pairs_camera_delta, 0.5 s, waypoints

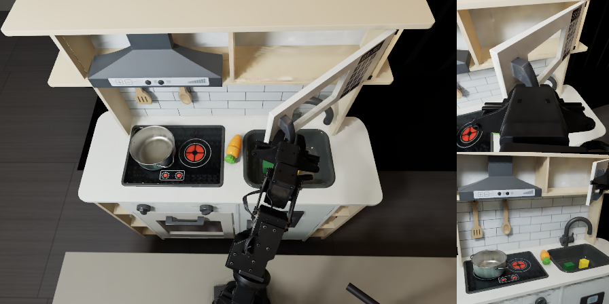R 97 -18 474, 29 -63 72, 95 26 -16, 18. Camera 736, -4 -46 -89

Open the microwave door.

position x=+12 y=+13 z=-6 rotation rx=-0.9 ry=+1.4 rz=+0.8 grip=+15
